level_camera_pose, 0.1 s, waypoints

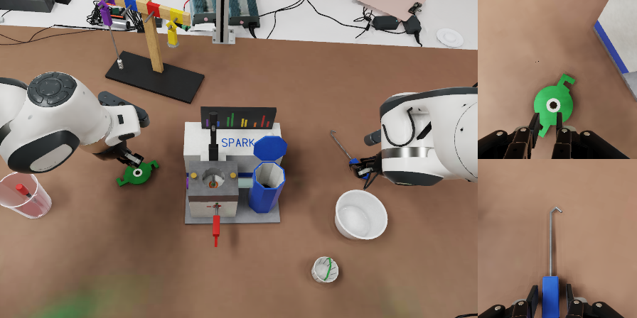R 397 830 463, -22 88 43, 89 -1 46, 37. L -224 757 412, 10 98 20, 88 0 -47, 24. Camera 848, 6 87 49, 100 -7 0
R599708366478588543589499546037 L444689353510598520588500453024

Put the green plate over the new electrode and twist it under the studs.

R599707366478587543589500546000 L444691353510597520588500453064
